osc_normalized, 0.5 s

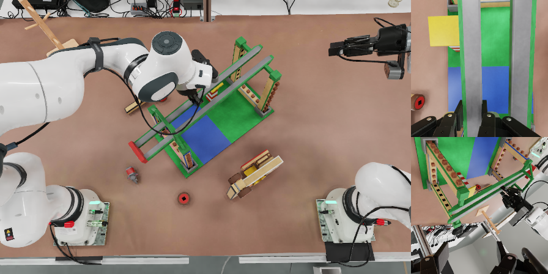R 418 -361 434, 20 87 -45, -72 44 54, 70. L 363 66 236, 11 -12 -99, -79 -61 -1, 26. Camera -87 15 1036, 35 1 -94, -1 -100 -1

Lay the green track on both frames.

[0.000, 0.000, 0.000, 0.000, 0.000, 0.000, -0.61, 0.001, 0.001, -0.001, 0.000, 0.000, 0.000, 0.99]
